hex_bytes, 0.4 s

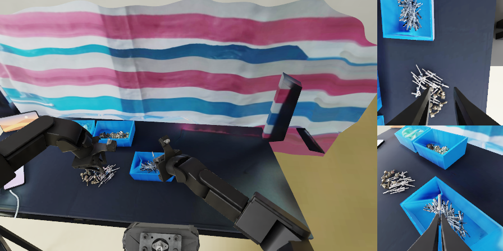R -91 803 469, -67 56 50, 69 21 69, 3. L -262 767 428, 34 94 -6, -4 -5 -100, 29. Camera 883, 2 79 62, 100 -3 0

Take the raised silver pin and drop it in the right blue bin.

7FF7FC808800800800FFF806801808800800800B25
